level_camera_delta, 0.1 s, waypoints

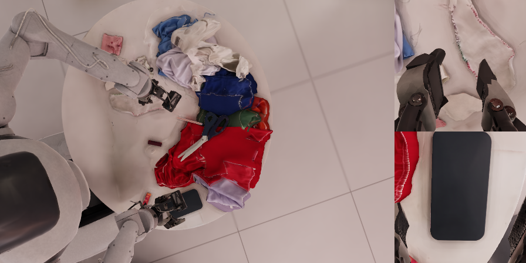R -77 1498 -172, 57 81 16, 42 -11 -90, 104. L -161 1443 238, 16 99 -4, -51 4 -86, 29. Camera 1575, 0 100 8, 100 0 0

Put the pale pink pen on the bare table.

R503484503496495506501 L517499491499496496499
